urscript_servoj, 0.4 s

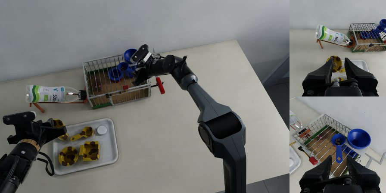R joints 10 129 -108 36 42 -52, 559 -114 163, 52 48 -70, 68 -73 -1, 38. L joints -16 79 -49 25 21 -36, 372 227 227, 76 -5 -65, -4 -100 3, 30. Camera 68 -40 864, 46 -10 -88, -21 -98 0
servoj([0.1830, 2.2536, -1.8896, 0.6279, 0.7271, -0.9107]) # right
rq_move(157) # right
servoj([-0.2726, 1.3714, -0.8591, 0.4440, 0.3589, -0.6284]) # left
rq_move(178) # left

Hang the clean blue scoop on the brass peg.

servoj([-0.1382, 1.1517, -0.6969, 0.2459, 0.2786, -0.3394]) # left
rq_move(177) # left
